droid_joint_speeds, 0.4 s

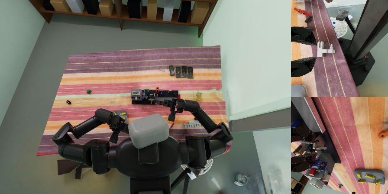R joints -9 -50 28 -109 63 -40 30, 379 -91 106, 32 65 -69, 5 71 70, 22. L joints -26 66 -58 -127 -39 -53 -59, 125 121 115, -30 -36 -88, 27 86 -44, 29. Camera 66 0 1286, 30 0 -96, -5 -100 -2

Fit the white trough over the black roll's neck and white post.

[0.00, 0.00, 0.00, 0.00, 0.00, 0.00, 0.00, 0.75, 0.04, -0.06, -0.03, 0.03, -0.10, 0.02, 0.03, 0.67]
